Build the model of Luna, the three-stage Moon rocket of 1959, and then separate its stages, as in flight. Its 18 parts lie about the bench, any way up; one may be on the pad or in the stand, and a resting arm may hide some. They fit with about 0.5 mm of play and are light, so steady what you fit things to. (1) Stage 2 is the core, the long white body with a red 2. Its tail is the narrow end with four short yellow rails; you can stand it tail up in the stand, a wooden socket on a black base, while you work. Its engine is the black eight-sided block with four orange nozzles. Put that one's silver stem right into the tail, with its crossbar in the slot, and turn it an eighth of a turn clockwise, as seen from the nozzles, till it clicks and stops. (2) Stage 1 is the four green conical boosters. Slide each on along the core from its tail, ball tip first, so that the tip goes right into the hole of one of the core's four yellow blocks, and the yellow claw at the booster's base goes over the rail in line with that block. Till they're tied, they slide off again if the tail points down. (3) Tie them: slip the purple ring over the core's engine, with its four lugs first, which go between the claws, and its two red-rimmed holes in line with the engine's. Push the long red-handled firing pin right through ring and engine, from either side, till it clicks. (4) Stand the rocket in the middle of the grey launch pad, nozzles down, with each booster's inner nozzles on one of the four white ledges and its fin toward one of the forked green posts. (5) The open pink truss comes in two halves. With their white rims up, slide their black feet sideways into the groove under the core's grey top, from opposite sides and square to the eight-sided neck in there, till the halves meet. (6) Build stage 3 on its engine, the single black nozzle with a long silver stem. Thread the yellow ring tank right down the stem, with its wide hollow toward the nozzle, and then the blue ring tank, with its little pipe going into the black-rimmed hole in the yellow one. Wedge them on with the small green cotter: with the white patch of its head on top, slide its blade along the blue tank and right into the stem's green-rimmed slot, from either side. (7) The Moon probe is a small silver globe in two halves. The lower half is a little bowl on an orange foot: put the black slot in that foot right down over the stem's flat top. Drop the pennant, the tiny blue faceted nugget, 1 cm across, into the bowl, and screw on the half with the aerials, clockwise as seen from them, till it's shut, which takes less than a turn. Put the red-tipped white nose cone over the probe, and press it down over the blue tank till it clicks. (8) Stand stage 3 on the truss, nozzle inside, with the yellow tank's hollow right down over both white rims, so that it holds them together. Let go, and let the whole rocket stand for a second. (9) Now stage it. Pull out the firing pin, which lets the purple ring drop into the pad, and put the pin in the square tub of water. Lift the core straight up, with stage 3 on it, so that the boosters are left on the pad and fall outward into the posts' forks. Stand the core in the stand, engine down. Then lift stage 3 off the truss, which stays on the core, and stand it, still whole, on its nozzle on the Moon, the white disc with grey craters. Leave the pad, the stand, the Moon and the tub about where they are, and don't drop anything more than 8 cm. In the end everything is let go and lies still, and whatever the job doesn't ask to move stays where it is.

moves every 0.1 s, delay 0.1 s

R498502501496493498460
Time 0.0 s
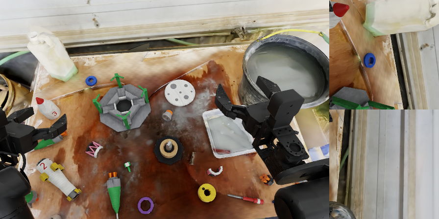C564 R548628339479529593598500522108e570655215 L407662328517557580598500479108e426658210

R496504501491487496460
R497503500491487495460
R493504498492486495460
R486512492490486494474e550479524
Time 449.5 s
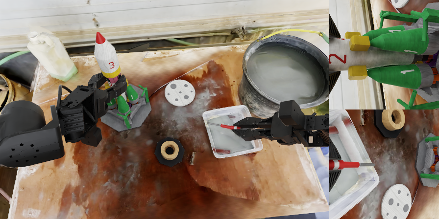C564 R557669315437573525534497594014e632580228 L460643349523549584404501526046e379594249

R509499502499501499490
R509500501498500499490
R509499501498500498490
R508499502
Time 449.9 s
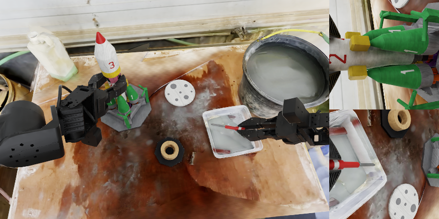C564 R561669314438575523534499594014e632579227 L460643349523549584404501526046e379594249

R507499501499501499490
R505499501
R502499502
R501499502
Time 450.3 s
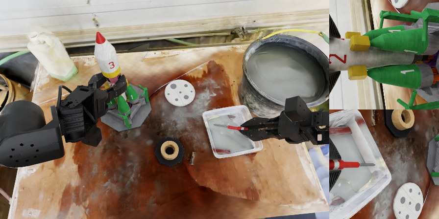C564 R563669314439577522534500594014e632579227 L460643349523549584404501526046e379594249

R501499502
R501499502
R501499502
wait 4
R500508500
R500517501
R499523499
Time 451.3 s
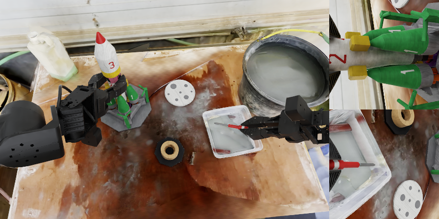C564 R563670316440576523535499594014e632580228 L460643349523549584404501526046e379594249

R499524498
R499524498
R499524497
R499515497500499500516
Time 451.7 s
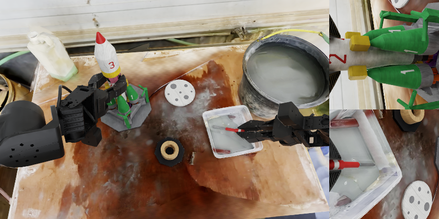C564 R563679316440576523535499594014e632583231 L460643349523549584404501526046e379594249

R500506498500499500516
R500502499500500500513
R499502498500500500506
R498502498
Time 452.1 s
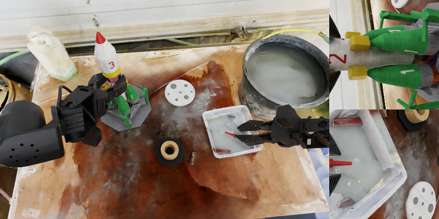C564 R563681316440576523535499594027e632584232 L460643349523549584404501526046e379594249

R498501498
hold
hold
R500490499
R500479499
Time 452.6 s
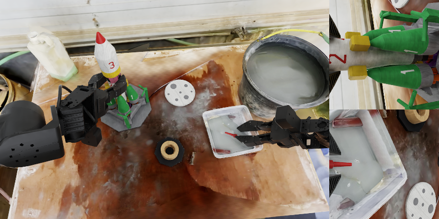C564 R563681315439576523534499594028e632584231 L460643349523549584404501526046e379594249

R501471502
R501470503
R501470503
R501470503
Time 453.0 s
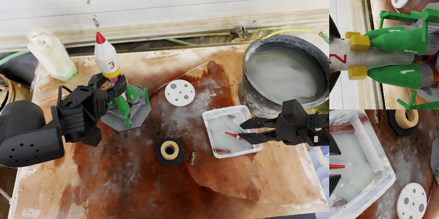C564 R563672315439576522534500594028e632580228 L460643349523549584404501526046e379594249

R501481502
R501493502
hold
hold
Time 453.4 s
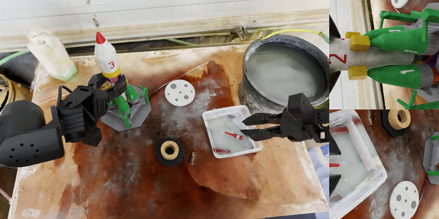C564 R563666315439576523534499594028e633578226 L460643349523549584404501526046e379594250

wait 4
L501500499
L501495499
L500491500
L500487501
L500483502
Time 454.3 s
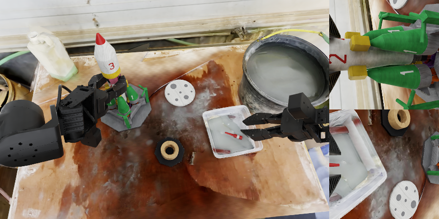C564 R563666315439576523534499594028e633578226 L460643348523551583404501527046e379593250

L501478504
L501473505
L502466506503500499490
L501461506503500500490
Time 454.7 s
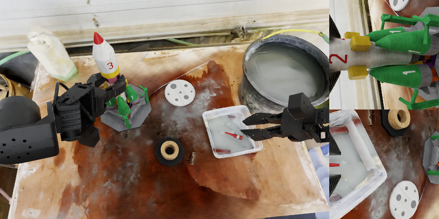C564 R563666315439576523534499594028e633578226 L460640347523553582404501527046e379591250

L500454507504499500490
L501450507504499499490
L502448507504500499490
L501447507504500499490
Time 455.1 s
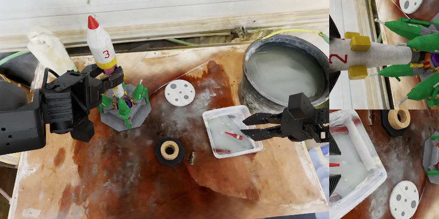C564 R563666315439576523534499594028e633578226 L460628347523553581404501527046e379586250

L500447507504499499490
L500447507504499499490
L501462506504500499490
L500477506504500499490e500489499
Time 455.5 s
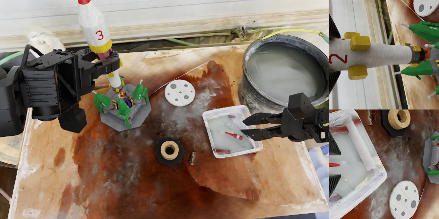C564 R563666315439576523534499594028e633578226 L460613348523553582404501527046e379580251

L500488504503500500490e500493499
L500488504503499500490
L500488504503499499490
L501488503503499499490
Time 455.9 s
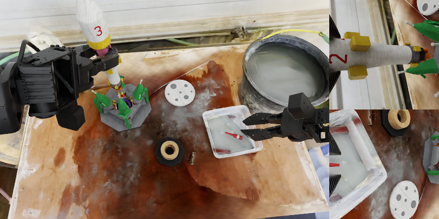C564 R563666315439576523534499594028e633578226 L460611348523552582404500527046e379578251

L501491502
L500495502
L500497501
L500498501
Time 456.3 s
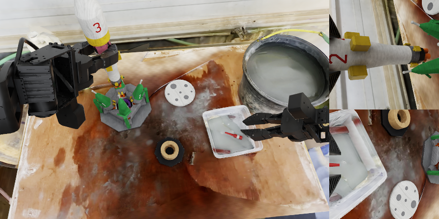C564 R563666315439576523534499594028e633578226 L460609349523550583404500526046e379578251

hold
hold
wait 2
L508494497498501501490
L515488494496501501490
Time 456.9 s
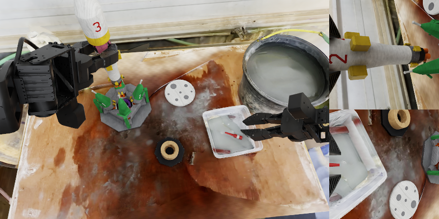C564 R563666315439576523534499594028e633578226 L460609349523551583404500526046e380578252

L525492490
L529501487500502501490
L533510483499503501490
L531515481
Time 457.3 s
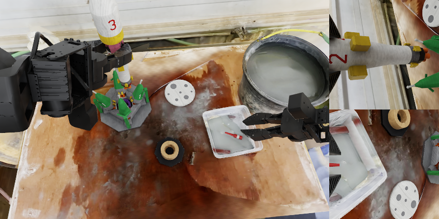C564 R563666315439576523534499594028e633578226 L470606345524552582404500528046e385576257

L529517479499502500490
L528519477499504500490
L524520477499503500490
L523523475499503500490
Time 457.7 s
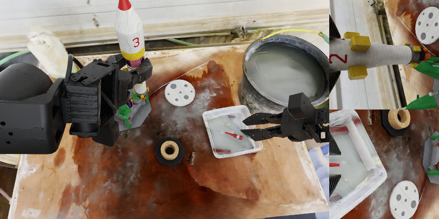C564 R563666315439576523534499594028e633578226 L482611338526552581405500530046e389578262

L522524475498503501490e509505508
L520525474498503501490e508505507
L517523474499504501490
L517524473499504501490
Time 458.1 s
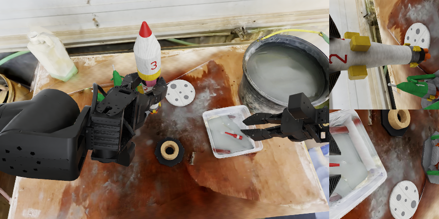C564 R563666315439576523534499594028e633578226 L491619329529553580406500534046e392580266

L516523471499504500490
L516522468499504500490
L515521468499504501490
L514520470499505501490
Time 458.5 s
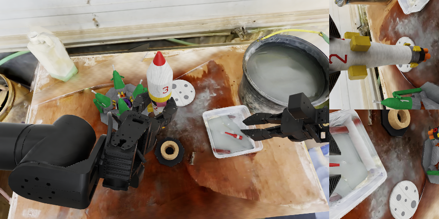C564 R563666315439576523534499594028e633578226 L497626318532552579407500538046e395585268

L510518475499504500490
L507515479498503500490
L506512483e505503503
L504510487
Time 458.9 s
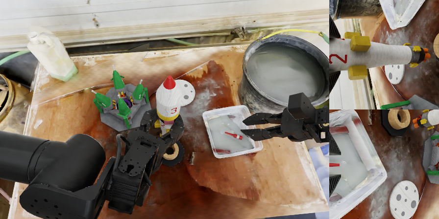C564 R563666315439576523534499594028e633578226 L502632310536553577409500542046e397589269

L503509489
L503508490500502501490
L503508491
L502507492
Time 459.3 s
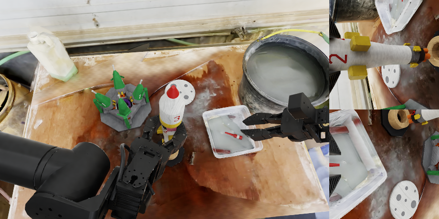C564 R563666315439576523534499594028e633578226 L503634306536553577410500543046e399590270

L501507491
L502507492
L502507492
L501506494
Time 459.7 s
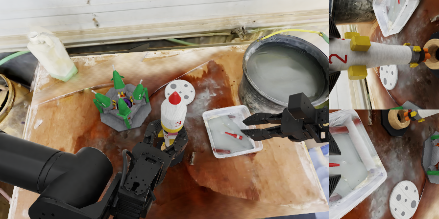C564 R563666315439576523534499594028e633578226 L504635304537553577410500543046e400592271

L500504496
L500503498
L500503498
L500503498
L500502498
L500502499
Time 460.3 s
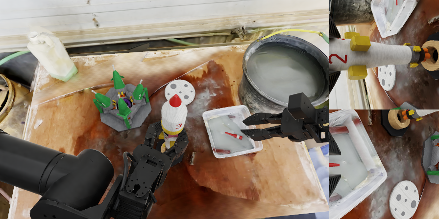C564 R563666315439576523534499594028e633578226 L504636303537553576410500543046e400593271

hold
hold
hold
hold
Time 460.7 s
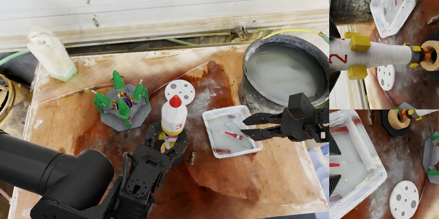C564 R563666315439576523534499594028e633578226 L504636303537553576410500544046e400593271

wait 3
L500502500
L499505501
L499509501
L498512501
L498513501
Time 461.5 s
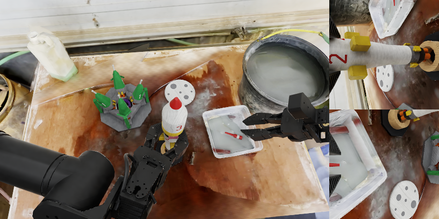C564 R563666315439576523534499594028e633578226 L505639303537553576410500544046e400594271

L498512501
L499508501
L499506501
L499506501
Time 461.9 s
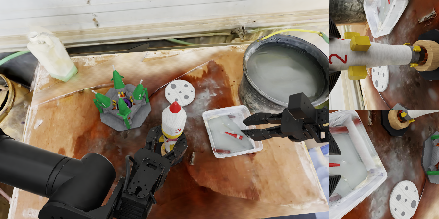C564 R563666315439576523534499594028e633578226 L504643303537553576410499544046e400597270

L499506500
L499506500
L499506501
L499505501
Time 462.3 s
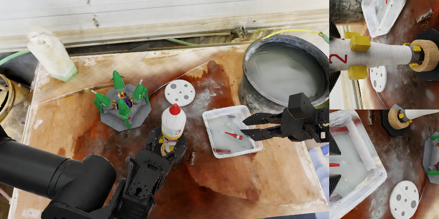C564 R563666315439576523534499594028e633578226 L504645303537553576410499544046e400598270

L499502501
hold
hold
hold
L499501501
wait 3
L500501500500500500518
